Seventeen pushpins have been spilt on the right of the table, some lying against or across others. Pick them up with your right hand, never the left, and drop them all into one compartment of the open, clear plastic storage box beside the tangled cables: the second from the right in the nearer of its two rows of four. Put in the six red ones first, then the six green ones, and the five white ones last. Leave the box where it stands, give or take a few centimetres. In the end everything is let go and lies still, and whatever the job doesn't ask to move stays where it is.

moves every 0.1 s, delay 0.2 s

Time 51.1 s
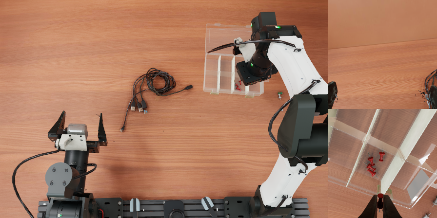C573 R560703338503600499596497526007 L442678301500508600599516498093

R493524501499503501514
R493518494497502501512
R493515491496501501508
R494515491496501500500
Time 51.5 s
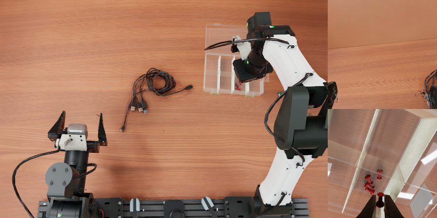C573 R560707341503600501597497523014 L442678301500508600599516498093

R494515491496500500500
R494515491496500500500
R496491499497503500500
R500465508498506500500
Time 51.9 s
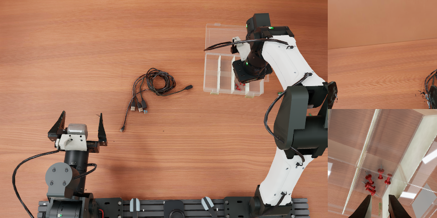C573 R559709340503600499597497522018 L442678301500508600599516498093

R516462511502507500500
R530473512506507500500
R541486498503507500500
R546486493503507500500
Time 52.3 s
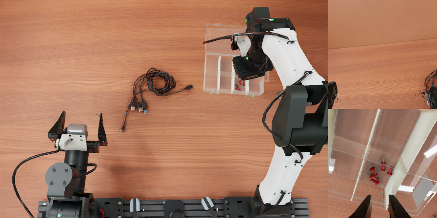C573 R561704340503600495598498517018 L442678301500508600599516498093

R545486490503506500500
R543486488503505500500
R544485488504504500500
R544487489504503500500
